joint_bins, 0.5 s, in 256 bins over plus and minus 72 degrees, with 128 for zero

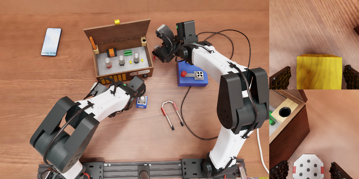R joints 12 120 81 -16 -21 -25, 497 -92 73, 48 46 -75, 69 -73 0, 56. L joints -38 108 58 -47 -32 -103, 278 145 22, 25 47 -85, 88 -48 0, 68. Camera 65 30 792, 32 -1 -95, -3 -100 0

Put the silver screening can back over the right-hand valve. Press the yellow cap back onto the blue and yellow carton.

128 128 128 128 128 128 85 128 128 128 128 127 128 88
